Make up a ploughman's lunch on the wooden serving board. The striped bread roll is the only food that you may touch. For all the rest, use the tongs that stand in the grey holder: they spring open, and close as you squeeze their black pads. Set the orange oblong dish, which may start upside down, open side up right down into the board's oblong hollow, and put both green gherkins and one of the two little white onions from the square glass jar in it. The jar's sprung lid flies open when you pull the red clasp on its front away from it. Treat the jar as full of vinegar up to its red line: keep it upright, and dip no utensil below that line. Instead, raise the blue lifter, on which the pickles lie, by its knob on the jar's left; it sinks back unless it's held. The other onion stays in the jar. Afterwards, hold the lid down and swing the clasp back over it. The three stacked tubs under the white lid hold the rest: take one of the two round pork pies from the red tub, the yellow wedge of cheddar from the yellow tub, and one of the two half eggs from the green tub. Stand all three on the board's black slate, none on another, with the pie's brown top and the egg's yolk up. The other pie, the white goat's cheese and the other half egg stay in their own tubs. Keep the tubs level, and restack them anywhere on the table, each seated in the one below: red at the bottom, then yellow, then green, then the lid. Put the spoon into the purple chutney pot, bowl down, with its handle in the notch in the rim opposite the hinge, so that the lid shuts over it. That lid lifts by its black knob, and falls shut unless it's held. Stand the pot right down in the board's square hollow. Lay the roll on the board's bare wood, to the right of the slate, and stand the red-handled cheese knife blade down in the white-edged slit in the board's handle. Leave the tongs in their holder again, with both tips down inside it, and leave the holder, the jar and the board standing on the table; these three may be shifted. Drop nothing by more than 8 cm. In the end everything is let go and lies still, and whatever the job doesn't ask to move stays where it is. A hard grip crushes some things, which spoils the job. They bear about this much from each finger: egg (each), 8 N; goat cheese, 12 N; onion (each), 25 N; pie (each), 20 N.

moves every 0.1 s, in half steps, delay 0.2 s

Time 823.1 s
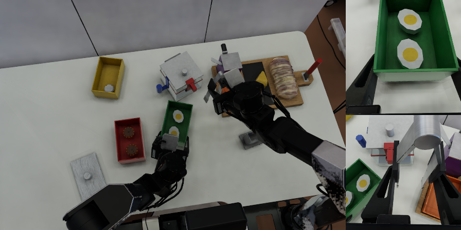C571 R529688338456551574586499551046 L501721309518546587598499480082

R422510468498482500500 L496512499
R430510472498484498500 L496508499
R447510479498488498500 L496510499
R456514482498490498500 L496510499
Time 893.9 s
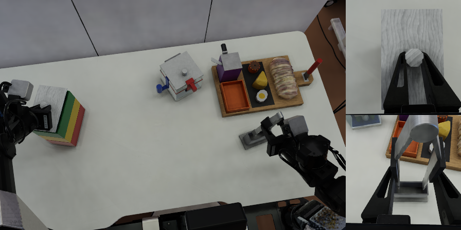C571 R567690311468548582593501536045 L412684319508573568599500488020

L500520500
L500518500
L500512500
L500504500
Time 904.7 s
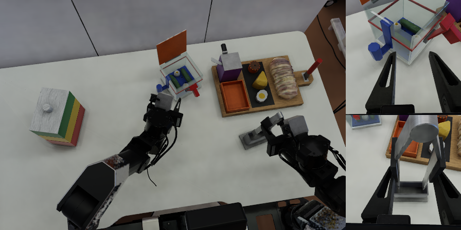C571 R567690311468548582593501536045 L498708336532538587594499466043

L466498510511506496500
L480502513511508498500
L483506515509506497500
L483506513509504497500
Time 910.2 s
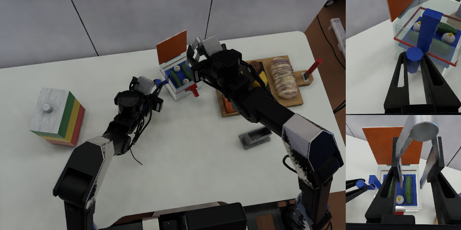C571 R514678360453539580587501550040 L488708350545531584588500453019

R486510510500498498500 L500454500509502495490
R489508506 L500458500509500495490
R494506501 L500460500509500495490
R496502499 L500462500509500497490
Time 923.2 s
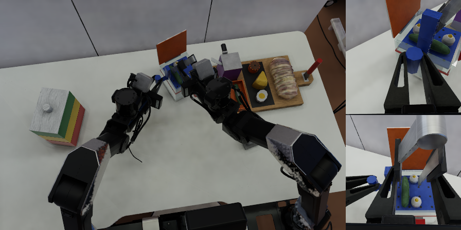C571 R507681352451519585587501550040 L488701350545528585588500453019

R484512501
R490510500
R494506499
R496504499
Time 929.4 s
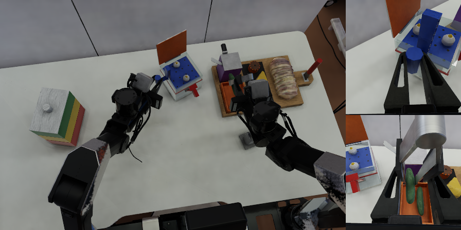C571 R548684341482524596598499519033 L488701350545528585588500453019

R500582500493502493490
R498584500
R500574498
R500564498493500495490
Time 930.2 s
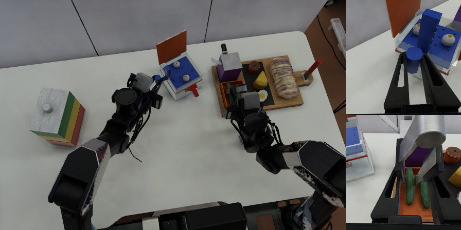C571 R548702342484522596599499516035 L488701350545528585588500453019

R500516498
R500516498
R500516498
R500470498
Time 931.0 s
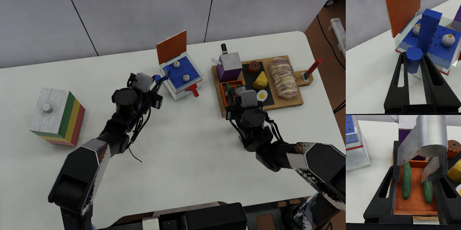C571 R549701341486530594599494516042 L488701350545528585588500453019

R500472500505500505500
R500484500
R500486500
R500484502
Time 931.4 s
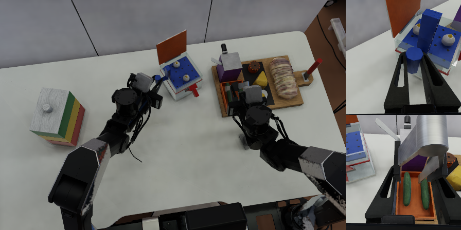C571 R549694341485528595599496516041 L488701350545528585588500453019

R500484502
R500488500
R500494500
hold
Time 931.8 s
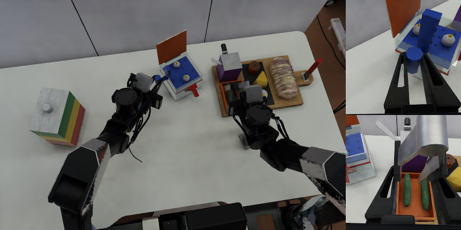C571 R549693341485527595599497516041 L488701350545528585588500453019

hold
hold
R467468513492488497500
R433436523487474494500
R424424530490472496500
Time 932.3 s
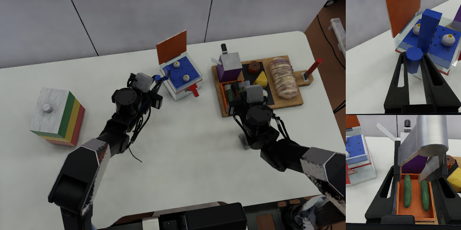C571 R548693341484528595598497518040 L488701350545528585588500453019

R430440529492476497500
R437466526489478494500
R432490527485476491500
R428500530486476489500
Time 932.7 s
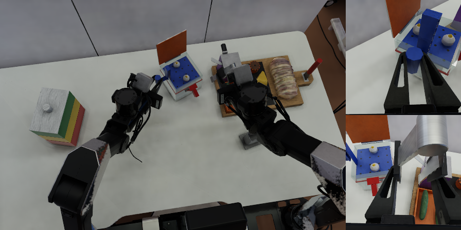C571 R534680346468535588593497536040 L488701350545528585588500453019

R432508531488478490500
R434516529487480492500
R441520526487482492500
R449520524489484492500
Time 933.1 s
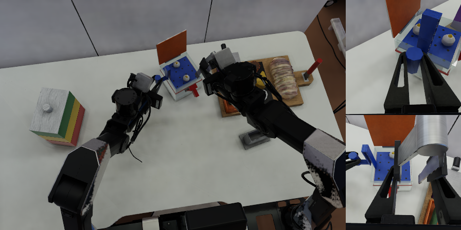C571 R522676350456544579586496550040 L488701350545528585588500453019

R460520520491488494500
R467520517493490495500
R476518512495492495500
R482522509495492495500
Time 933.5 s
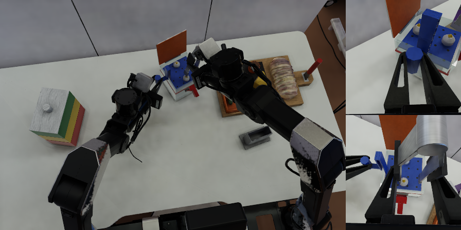C571 R513677353450549571581497559040 L488701350545528585588500453019

R487526506495490495500
R491526507493490495500
R493526507493490495500
R495524507495492495500
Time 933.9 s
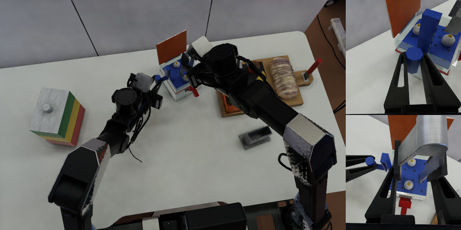C571 R510679354446552566577497564040 L488701350545528585588500453019

R495522507495494495500
R497516506496496497500
R499510504
R502510502
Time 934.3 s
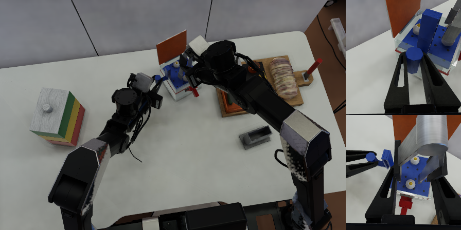C571 R508682354444555562573498568040 L488701350545528585588500453019

R502508502
R502506502
R502506500
R500504500
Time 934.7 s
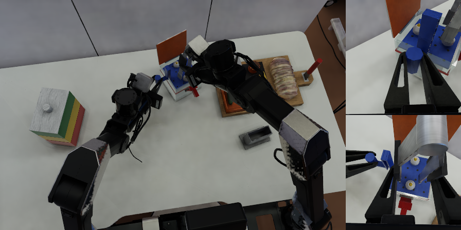C571 R508682355444555562573498568040 L488701350545528585588500453019

hold
R510508490506504503500
R519514481513508508500
R520526479509506506500
R509522483503502505500
R501514492
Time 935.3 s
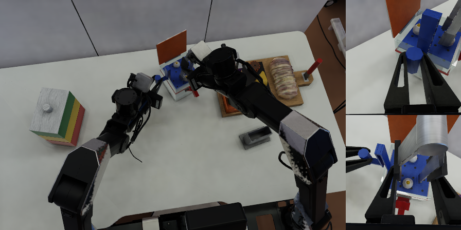C571 R510687354445552565575496566040 L488701350545528585588500453019

R501512496
R501508496500500500490
R500506498
R500504498498500498486
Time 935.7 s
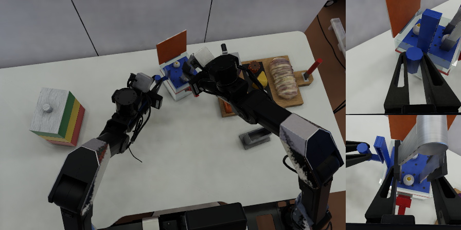C571 R511689353444549566575497566039 L488701350545528585588500453019

R500504498498500498489
R500504498498500500491
R500504498500500500491
R500504498500502500491
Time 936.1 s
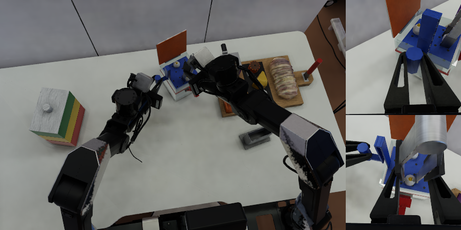C571 R511689353444549566575497566034 L488701350545528585588500453019

R500482498
R500464498
R500446500
R495434503
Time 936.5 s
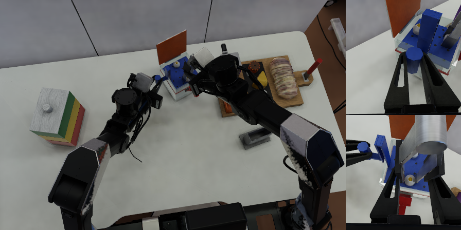C571 R511688352445551566575497566034 L488701350545528585588500453019

R495452503
R497474504
R498492502
R498494502
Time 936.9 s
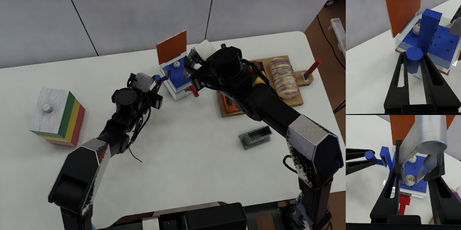C571 R511681352445551566575497566034 L488701350545528585588500453019

R498494502
R500492502
R498492502
R500496502
hold
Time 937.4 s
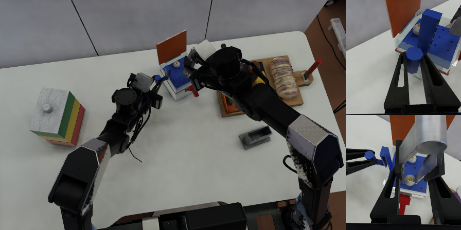C571 R511680352445551566575497566034 L488701350545528585588500453019

hold
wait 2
R524492490500508500490
R548486482500516500490
R564478472500520500490
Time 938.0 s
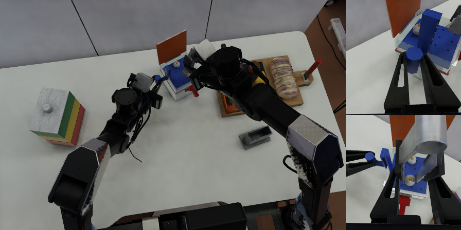C571 R512680353445550567576497565034 L488701350545528585588500453019

R568470469504522503490
R568478469504522503490 L500522500
R569490467504522503490 L500544500
R568502469502520502490 L500564500
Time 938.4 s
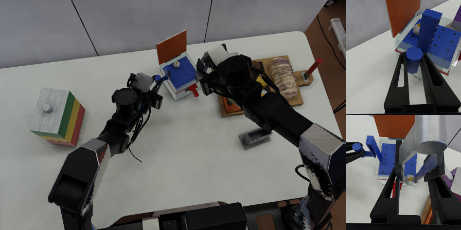C571 R522680349455551573584497554034 L488701350545527585588500453019

R566512471502520502490 L500580498
R566518473502520502490 L500580498
R564522472502520502490 L498578498
R564524472502520500490 L498564498
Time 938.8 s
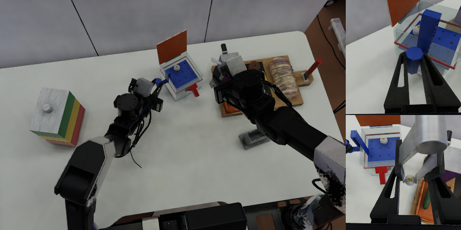C571 R534683344466551579591498541034 L489709350545525585588500453019

R564524472502520500490 L498550498
R559528474502518500490 L498530498496500501526
R553530477502516500490 L498520498496500501526
R535520486500510502490 L498516498496500501519
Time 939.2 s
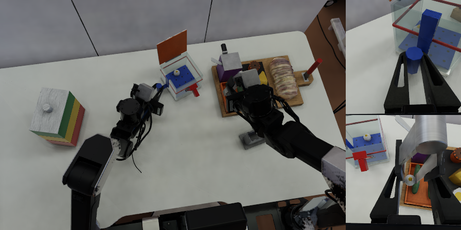C571 R545689339477550583596498528034 L489717350545525585588500453022

R524514490500508502490 L491510484
R517508495502506500490 L484504473
R515512493 L483500469
R513510494500504500490 L484496475
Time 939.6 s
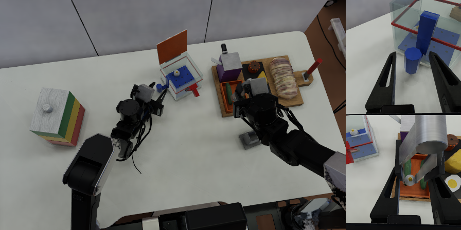C571 R551693337482550585598499521034 L488717349546525585588500452043

R513508496 L485502479
R511506498 L487506483
R511506498500504500490 L486508485
R509504497 L486506485
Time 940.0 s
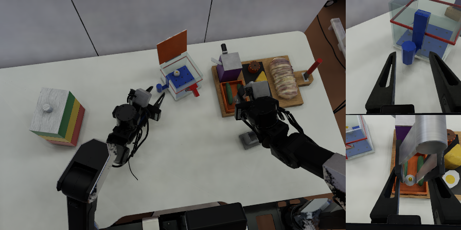C571 R553695336484550585598498519034 L487714345546525585588500452043

R509504497 L486506485
R509504497 L486506487
R507502497 L489508492
R504500499 L493512495
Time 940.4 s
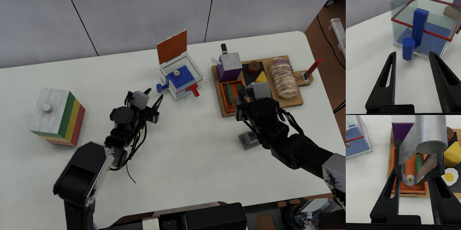C571 R554697336485550585598498518034 L486713342546525585588500452043

L494514497
L494514497
L494514497
L494514497
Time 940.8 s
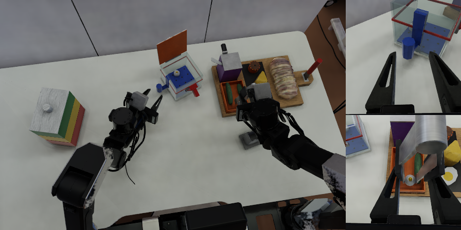C571 R554697335486550585598498518034 L485713342546525585588500452043

L496512499
L496508499
L498506500
L498504500
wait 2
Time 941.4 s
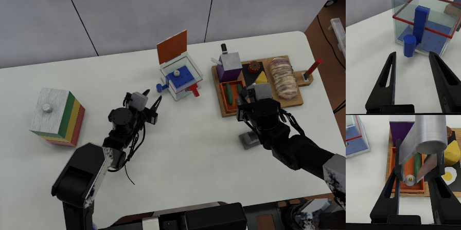C571 R555697335486550585598498517034 L485713342546526585588500452043

hold
R495520495
R491542492
R493546493
R495542495
R496524497498502498514
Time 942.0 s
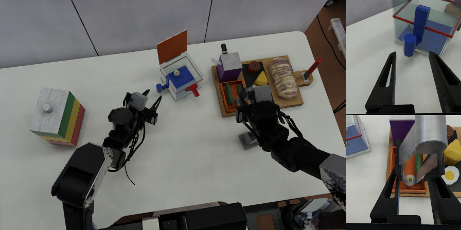C571 R554699335485549586599499517034 L484713342546526585588500452043

R498512500498502498507
R496508499
R500506500
R500504500
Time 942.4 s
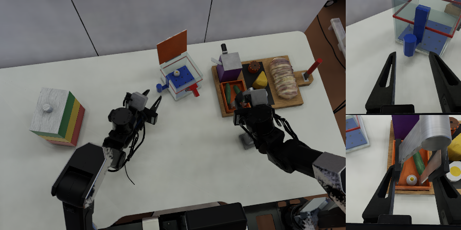C571 R554703334486549586599499517044 L484713342546526585588500452043

R500504500
R498462502500500500506
R497420504
R488422522504500503504
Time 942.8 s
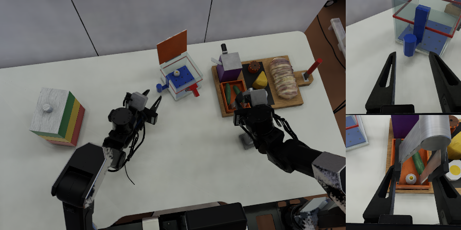C571 R554703334487551585599498517043 L484713342546526585588500452043

R482448533507500505500
R484488534
R487510528
R488508524
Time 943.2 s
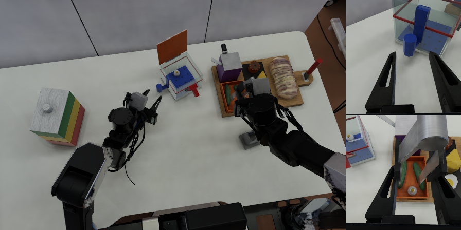C571 R552692338486549586599499516040 L484713342546526585588500452043

R488504520
R491502519
R491504517
R491504515
